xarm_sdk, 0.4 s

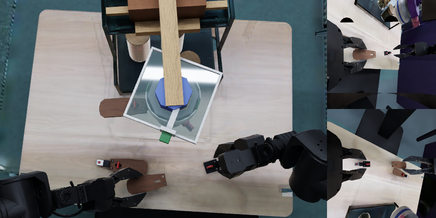R 254 -103 76, -14 38 -91, 94 34 0, 35. L 181 122 70, 22 -68 -70, -97 -25 -7, 45. Camera 167 53 1206, 20 1 -98, 6 -100 0
right.set_servo_cartesian([254.3, -102.9, 76.1, 180.0, -23.8, 109.7])
right.set_gripper_position(280)
left.set_servo_cartesian([181.1, 121.7, 70.4, -174.5, -45.1, -79.6])
left.set_gripper_position(354)

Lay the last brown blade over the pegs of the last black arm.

right.set_gripper_position(284)
left.set_servo_cartesian([192.3, 71.9, 68.4, -175.3, -45.3, -77.5])
left.set_gripper_position(241)
